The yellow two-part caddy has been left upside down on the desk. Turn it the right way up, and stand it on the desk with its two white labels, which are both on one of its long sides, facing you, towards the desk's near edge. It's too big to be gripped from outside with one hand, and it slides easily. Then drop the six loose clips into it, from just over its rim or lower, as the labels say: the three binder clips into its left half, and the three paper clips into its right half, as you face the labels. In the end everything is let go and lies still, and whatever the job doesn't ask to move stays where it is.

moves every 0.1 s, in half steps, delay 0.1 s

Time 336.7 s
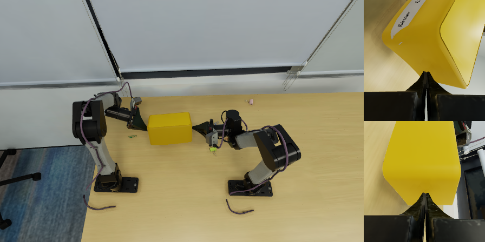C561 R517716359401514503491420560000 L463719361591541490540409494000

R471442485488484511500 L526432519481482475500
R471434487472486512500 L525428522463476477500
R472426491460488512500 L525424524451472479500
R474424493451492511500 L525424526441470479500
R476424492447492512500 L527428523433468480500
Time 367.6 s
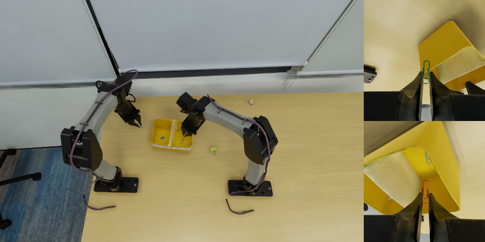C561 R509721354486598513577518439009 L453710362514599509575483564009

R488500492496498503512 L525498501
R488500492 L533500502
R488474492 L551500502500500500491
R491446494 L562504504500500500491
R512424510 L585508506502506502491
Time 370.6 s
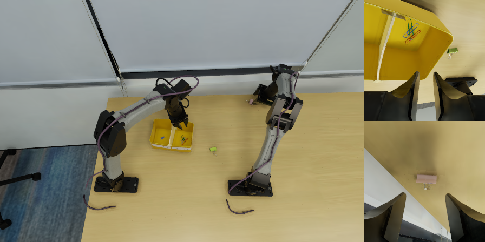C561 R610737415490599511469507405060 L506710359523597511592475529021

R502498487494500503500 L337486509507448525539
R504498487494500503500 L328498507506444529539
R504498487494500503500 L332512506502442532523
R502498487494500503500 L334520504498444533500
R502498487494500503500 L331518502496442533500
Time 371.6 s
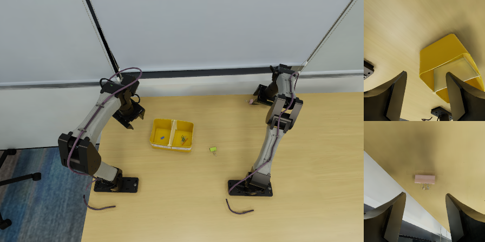C561 R610737414489599509469506405060 L448704361491598515562493578060

R501498496 L395514486492498514500
L418514485494504511500
R504500497 L451516487494506511500
L467516488494504509500
L478516492496502509500
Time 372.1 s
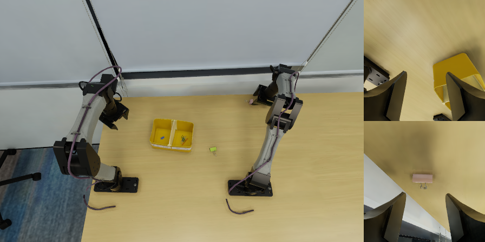C561 R609737413489599508470504405060 L433703360487598514559497580060

L478516492496498509500
L478516492495496507500
L478516494495496507500
L480516494495496507500
L480516494497496507500
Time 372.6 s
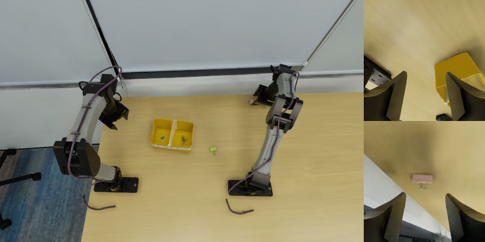C561 R610737413488599508469504405060 L433703360487598514561497579060

L480516494497494507500
L480516494495494507500
L480516494497494507500
L480516494497494507500
L480516494497494507500
L481516496497494507500
L481516496497494507500
L481512498497496507500
L484510501500496508500
L484510501500496508500
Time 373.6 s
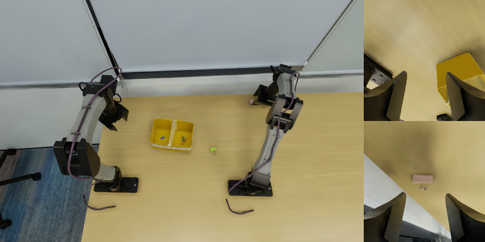C561 R610737413488599508469504405060 L433704359487598512561498579060

L484510501499496506500
L484510501499496506500
L486510501499496506500
L486510501499496506500
L486510501499496506500
L486510501499496506500
L486510501499496506500
L486508501499496506500
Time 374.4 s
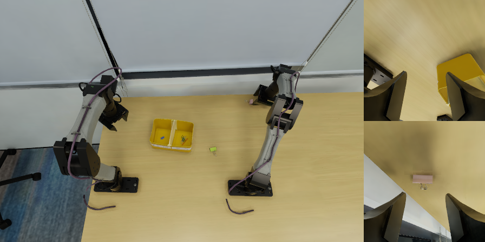C561 R610737413488599508469504405060 L432705359486598512561499580060

L489504504
L493502505
L497502505
L497502505
L499502504
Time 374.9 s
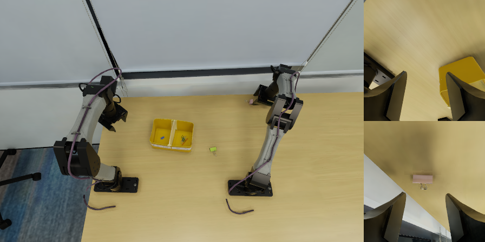C561 R610737413488599508469504405060 L431705358484598511560501580060

R494514509 L499502504
R489530516 L499502504
R491528516 L499502504
R494530513 L499502504
R495524515 L499502504
R495520517508500498500 L499502504
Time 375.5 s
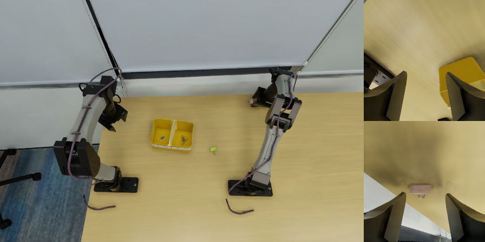C561 R610742413487599505469501405060 L431705359483598511560501580060

R495526515508500498500
R494528511
R494526511
R494524509504500497500
R495526505
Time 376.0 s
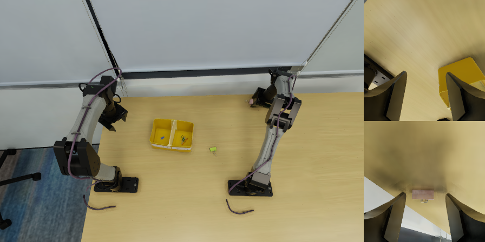C561 R610744414488599507469503405060 L430705359483598512560500580060

R494532499498500498500
R494532499
R496534499497500496500
R496534499
R496534499
R496534499
R496534499
R496534499
R493532497
R493532497
R493532497
R493532497496500499460
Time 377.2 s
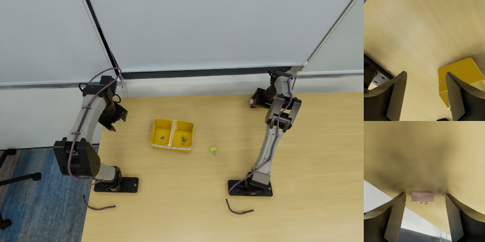C561 R610745414488599507469503405060 L430705359483598512559500580060

R493532497496500499460
R496532499498500498473
R498530500497500496486
R496530501497500496486
R496530501497500496486
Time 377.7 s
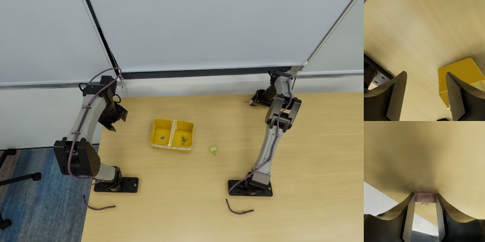C561 R609745413487599507469502405031 L430705359483598512559501580060

R497504507502500498490
R496476513506500497490
R485440507
R476406503
R435386482503494495490
R401372464505488495490
R373376443509468492490
R361392435510452490490
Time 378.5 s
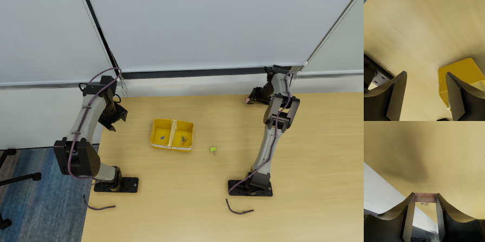C561 R599736411486599505475502403031 L430705359483598512559501580060

R365414432512440488490
R373432435511432486490
R378438436513428485490
R380432438517428484490
R380430436518426486490
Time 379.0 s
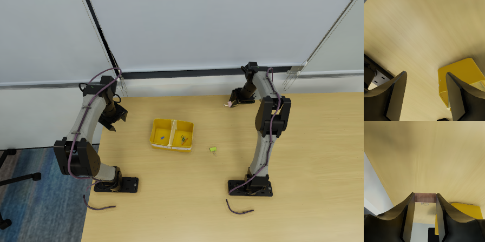C561 R570725398488599502515504401031 L430705359483598512559501580060

R379428434518426486490
R381430431518428486490
R383434423514428487490
R385436422514428487490
R386436426516428489490
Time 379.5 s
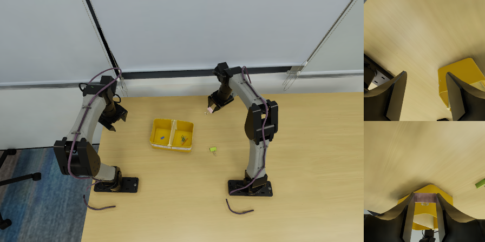C561 R541718385491600504561508421031 L430705359483598512559501580060

R384438435520428490490
R382446435521430492490
R382460435519430492490
R382474437517430491490
R382488439514432489490
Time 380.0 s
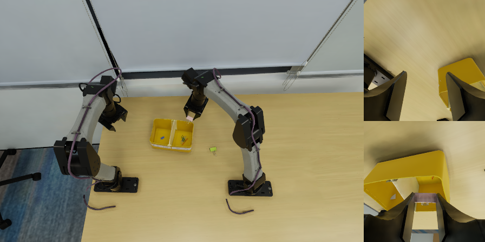C561 R512710371490599509591513460031 L430705359483598512559501580060

R382492439514434487490
R386498438512450489490
R388502438511468492490
R422522452507484493490
R449540467505496493490
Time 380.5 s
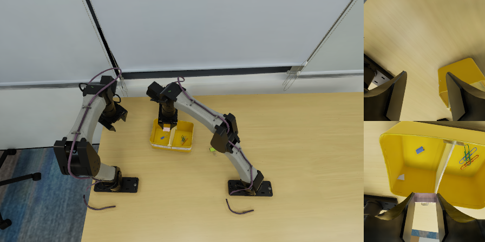C561 R484713357488599511599512497031 L430705359483598512559501580060

R485546485505504493490
R496542503507508495490
R496526513508508500490
R487496519514506508490
R487486519514504508490
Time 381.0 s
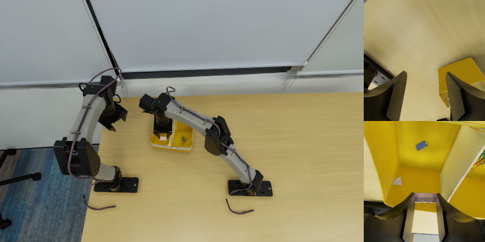C561 R481723352496600507600505499031 L430705359483598512559501580060

R491480516512504508490
R492480514511504506490
R492480514511504506490
R494480513511504506490
R492480514511504506490
R494480513511504506490
R494478513511504506490
R494478513511504506490
R494478513509504506490
R494478513511504506490
R494478511511504506490
R494478511511504506490
R494478513509504506490
R494478513509504506490
R494476511511504506490
R494476511511504506490
R494476513509504506490
R494476511509504506490
R494476511511504506490
R494478511509504506490
R494476513509504506490
R494476511509504506490
R494476511511504506514
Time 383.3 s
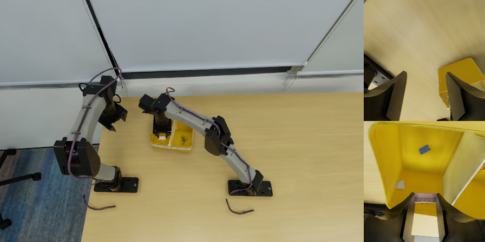C561 R480724353494599509600506499031 L430705359483598512559501580060

R494476511511504506513
R494476511509504506511
R494476511509504506500
R494476511509504506500
R494476511509504506500
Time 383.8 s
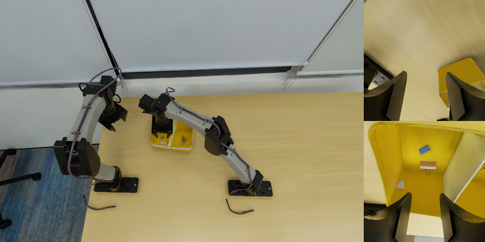C561 R480724353494599509600506499043 L430705359483598512559501580060

R494476513511504506500
R494478511509504506500
R496452509509502504500
R497426507507502505500
R519408502507500505500
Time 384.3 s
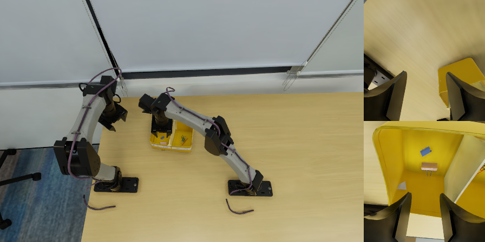C561 R479721354492599511600508498043 L430705359483598512559501580060

R551420492
R609462475497494486500
R643464472502488487500
R657462482509484496517
R640458499518480509517
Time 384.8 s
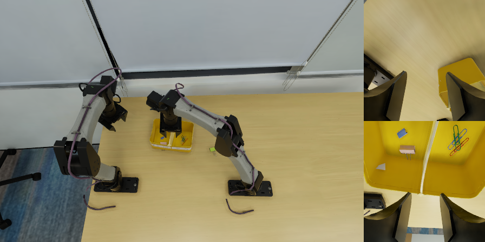C561 R495714348499600508600501500046 L430705359483598512559501580060

R629474506520476508510
R627490504519474504500
R625516502519472502500
R624534500518472501500
R608562502516474501500
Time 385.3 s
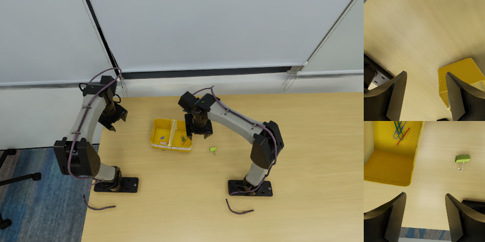C561 R525713345497599512600501509059 L430705359483598512559501580060

R589582507516476501500
R560592515517480503500
R541588521517484505500
R516564530518488509500
R502546532518492509500
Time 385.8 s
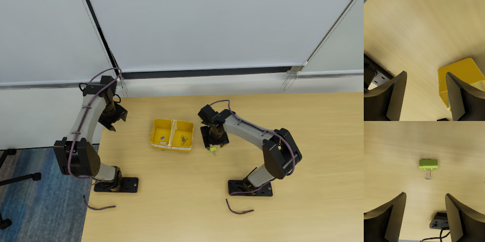C561 R544731340500599511598497518059 L430705359483598512559501580060

R490520532518494509500
R491508526514496508500
R496500519511496504500
R500500512507496503500
R503500507506498501500
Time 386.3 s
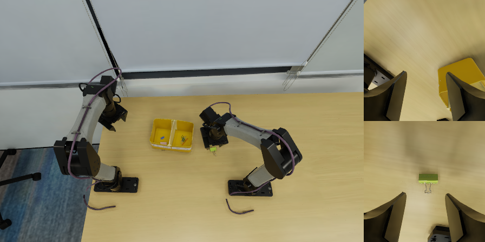C561 R543735343496598517598500520059 L430705359483598512559501580060

R503500507
R503500506
R503500506
R505500505
R505500505
R503500506
R503498507
R503498507
R503498507
R503498507
R503498507
R503498506
R503498506
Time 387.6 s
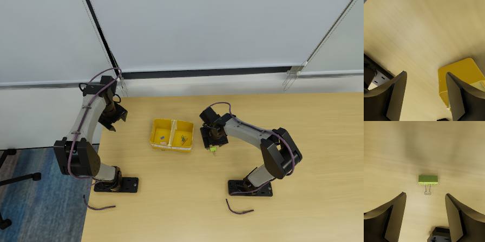C561 R543736343496598518598500521059 L430705359483598512559501580060

R501496504
R501496504
R500496502
R500496502
R500496502
R500496502
R500496502
R500496502
hold
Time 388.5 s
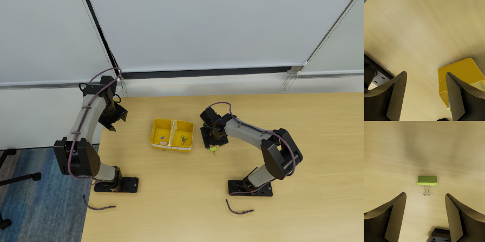C561 R543736344496598519598500521059 L430705359483598512559501580060

hold
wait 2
R503516504
R503530506
R503528506
R497530505
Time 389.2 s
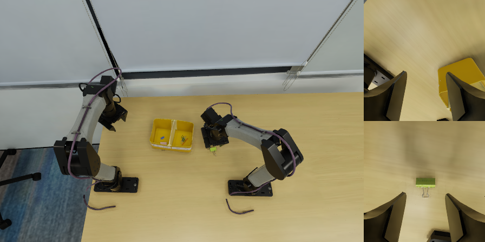C561 R544737344496598520598500521059 L430705359483598512559501580060

R495532505
R498532500
R500532498
R498528500
R498524500
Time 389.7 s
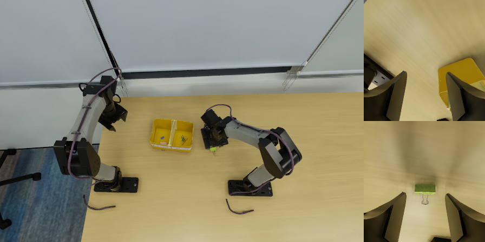C561 R544741345495598521598501521059 L430705359483598512559501580060

R500524498
R500524498
R503526493493498497500
R504528491491498496500
R506528489491500496500
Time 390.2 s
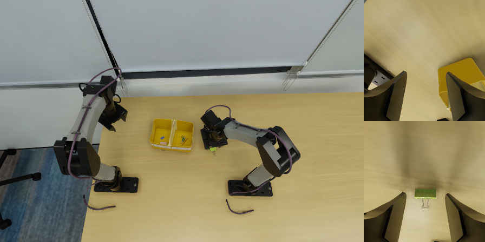C561 R544743345495598521598501521059 L430705359483598512559501580060

R504524489493500495500
R502518491493500497500
R501514494493500497500
R499514494493500497500
R499514494493500497500
R499514494
R499514494493500497500
R501514494493500497500
R499514494493500497460
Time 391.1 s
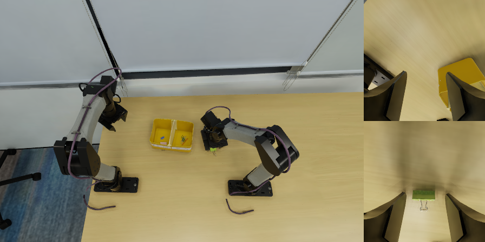C561 R545744344496598520598500521059 L430705359483598512559501580060

R499514494493500497460
R499514494494500499473
R498514492494500499487
R498514492494500499487
R498514492494500499487
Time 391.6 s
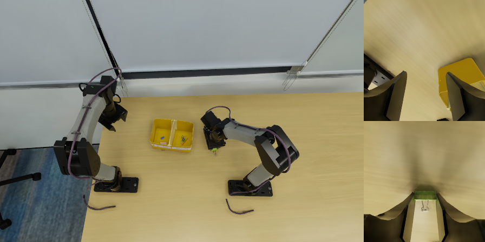C561 R545744345496598521598499521031 L430705359483598512559501580060

R495494497
R492472500496500501490
R488434502
R483396505
R467362508501492504490
R460350502499486504490
R440362495496480503490
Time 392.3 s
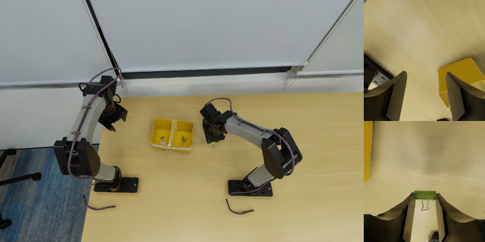C561 R541730350493597525598501522031 L430705359483598512559501580060

R425376492494474499490
R402414497492472500490
R389450503489472496490
R379484507489472496490
R370496511491474498490
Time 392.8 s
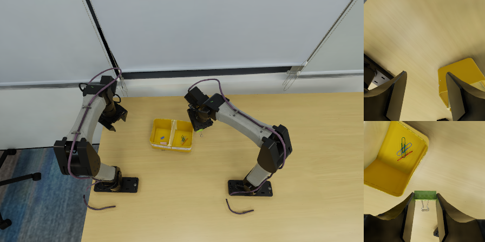C561 R521709356485595528593504536031 L430705359483598512559501580060

R363498516494474501490
R357498521495472505490
R359508521495472505490
R363518516494474503490
R395542504492480500490
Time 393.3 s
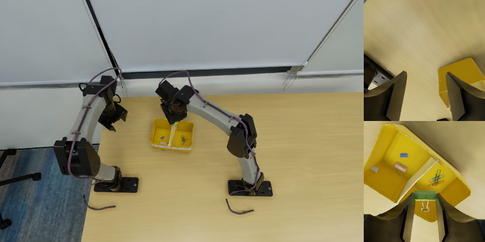C561 R492708365477593528586506550031 L430705359483598512559501580060

R425562490491486496490
R467568478489492494490
R480558479491494496490
R486538482494496499490
R483526485494496501490
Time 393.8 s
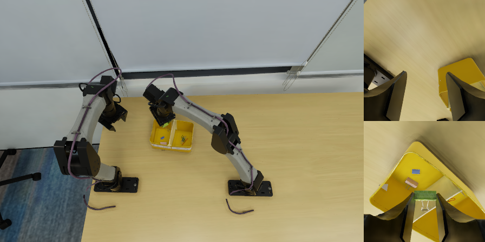C561 R482718367479595525584505555031 L430705359483598512559501580060

R479514486496496503490
R477510488497496505490
R479510488497496505490
R479510488496496503490
R481510485496496503490
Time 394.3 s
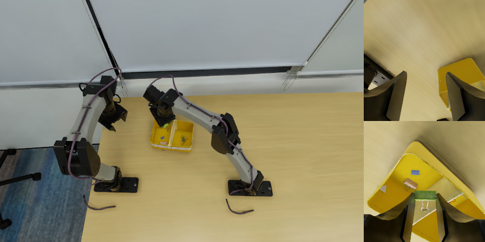C561 R482719367479595525584505555031 L430705359483598512559501580060

R481510485496496503490
R481510485496496503490
R481510485496496503490
R481510485496496503490
R481510485496496503490
R483510487496496503490
R488510490
R493510495
R498510498
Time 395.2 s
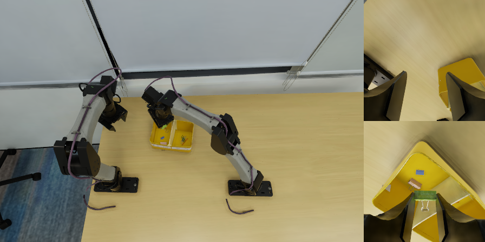C561 R480719365477594524583506556031 L430705359483598512559501580060

R498510498
R498512498
R500510498
R500510498
R500512498
R500512498
R500512498
R500512498
R499512496
R500510498496500499514
R500512498496500499513
R500512498496500499511
R500510498
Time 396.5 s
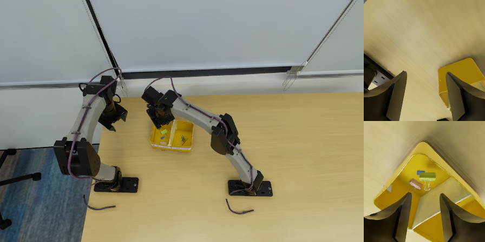C561 R480719365476594524582507556043 L430705359483598512559501580060

R502510498
R502510500
R502510500
R502510500
R502484500
R502458500
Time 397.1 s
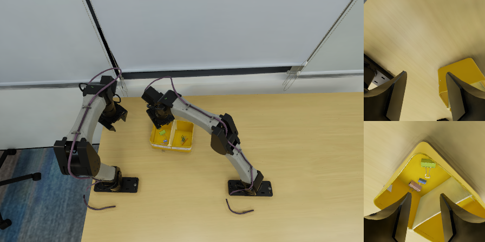C561 R480719365476594523582507556043 L430705359483598512559501580060

R526434495497504496500
R555422487497506494500
R613442474491518487500
R655444468491528487500
R684442473494538489517
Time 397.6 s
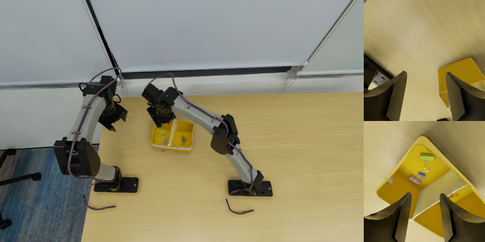C561 R485714363480596521583506555043 L430705359483598512559501580060

R678442484499544494517
R669454488501544496510
R664470487501544494500
R662478487500542492500
R664476487500540492500
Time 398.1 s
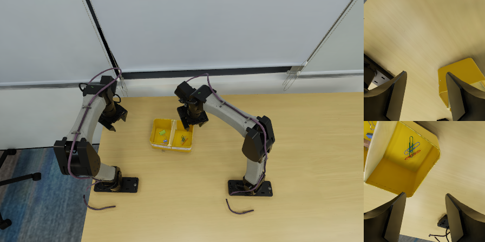C561 R520709357491598517595503532060 L430705359483598512559501580060

R650476487503528495500
R637478484505516495500
R605480484506506497500
R579484485
R547486491
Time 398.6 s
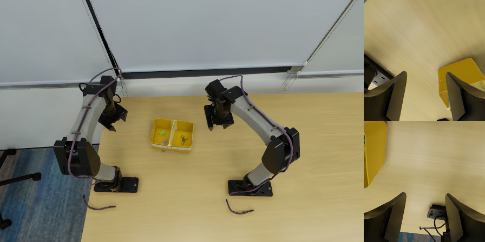C561 R546707355496598518599501516060 L430705359483598512559501580060

R529490492
R517488493
R517488493
R515488493
R515488493
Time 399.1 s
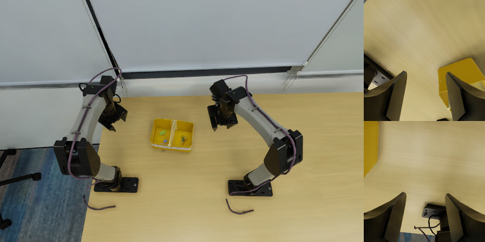C561 R549707355497598518598500517060 L430705359483598512559501580060

R515488493
R515488493
R515488493
R513488493
R509492496
R507498495
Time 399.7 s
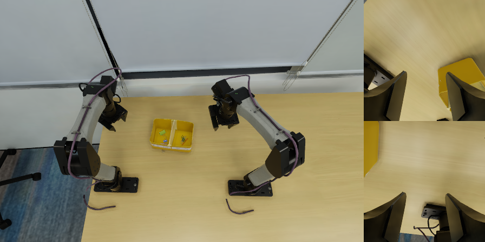C561 R550705354496598520599501517060 L430705359483598512559501580060

R504502497
R504502497
R504502497
R504502497
R504502497
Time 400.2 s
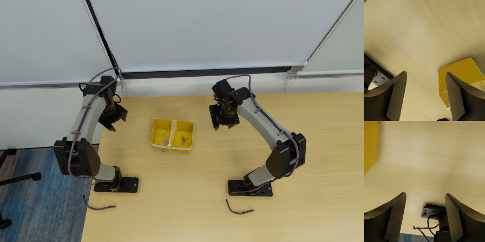C561 R550705354496598521599501517060 L430705359483598512559501580060

R504502497
hold
hold
hold
hold
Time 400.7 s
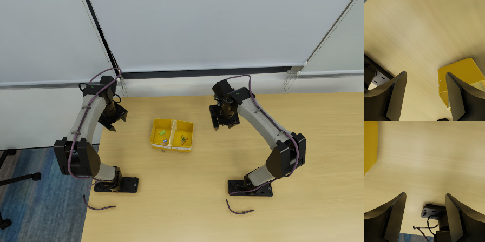C561 R550705354496598520599501517060 L430705359483598512559501580060

hold
hold
hold
hold
hold
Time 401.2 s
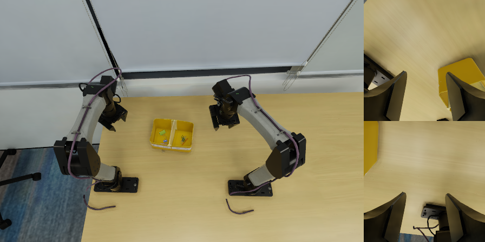C561 R550705354496598520599501517060 L430705359483598512559501580060

done
